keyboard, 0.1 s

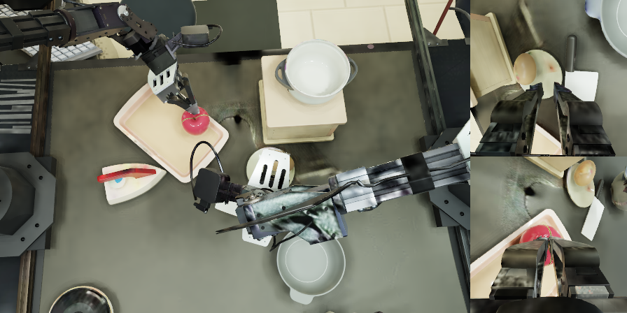R -87 701 297, 54 73 -42, 18 -59 -79, 0. L 64 685 131, 14 93 35, -21 37 -90, 11. Camera 774, -1 96 27, 100 1 0

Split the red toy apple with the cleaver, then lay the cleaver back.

L> d3 f5 s3 k3 j3 z12
